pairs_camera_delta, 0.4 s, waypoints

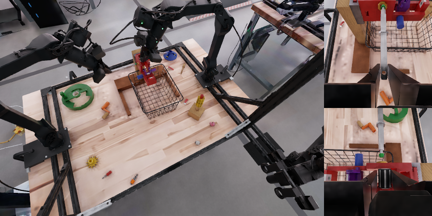R -93 -239 739, -50 52 69, -40 -85 35, 19. L -247 -173 710, 53 17 83, 42 80 -43, 10. Camera 774, 1 -50 -87

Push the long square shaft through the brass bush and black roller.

R: position x=+0 y=+2 z=+3 rotation rx=+2.0 ry=+3.9 rz=-2.3 grip=-19 | L: position x=-1 y=+1 z=+0 rotation rx=-0.1 ry=-0.1 rz=-0.3 grip=-10
